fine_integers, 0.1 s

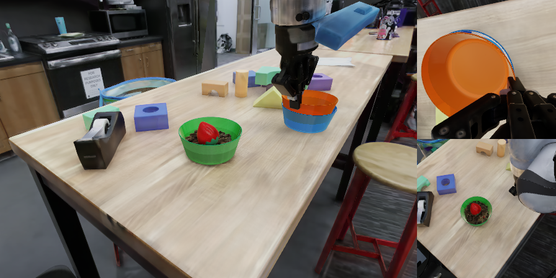R 408 -45 71, -1 -22 -98, -2 98 -22, 2. Camera 158 425 263, 65 -58 -48, -67 -74 -1
40844,-4538,7087,230,-31064,3450,236

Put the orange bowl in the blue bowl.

40772,-5130,6364,-56,-31147,3841,0
